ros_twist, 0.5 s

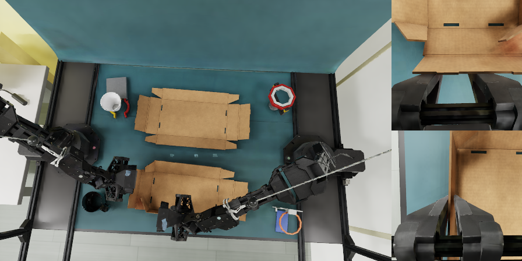R -229 64 44, 2 57 -82, 100 -5 0, 3. L -114 213 57, -1 -44 -90, -100 5 -1, 31. Camera -151 -23 1026, 24 1 -97, 5 -100 0

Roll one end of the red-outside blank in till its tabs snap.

right_twist: {linear: {x: -0.001, y: 0.000, z: 0.000}, angular: {x: 0.00, y: 0.00, z: 0.00}}
right_gripper: {position: 0.000}
left_twist: {linear: {x: 0.003, y: -0.040, z: -0.020}, angular: {x: -0.02, y: 0.00, z: -0.01}}
left_gripper: {position: 0.030}
